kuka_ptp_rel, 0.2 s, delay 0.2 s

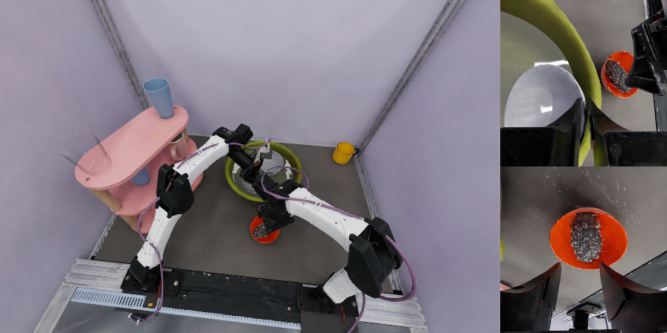R joints 44 92 71 -63 8 104, 218 -79 101, 15 -3 -99, -86 -50 -11, 51. L joints -30 136 133 -74 54 47, 358 -39 153, -29 -77 -57, -92 7 38, 7. Camera -87 -35 827, 62 4 -79, 9 -100 2

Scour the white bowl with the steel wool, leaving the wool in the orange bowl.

R: PTP_REL {A1 0.00, A2 -0.03, A3 -0.13, A4 0.10, A5 0.00, A6 0.01}
R: GRIP(52.0)
L: PTP_REL {A1 0.07, A2 0.67, A3 -0.67, A4 1.24, A5 0.02, A6 0.14}
L: GRIP(0.0)
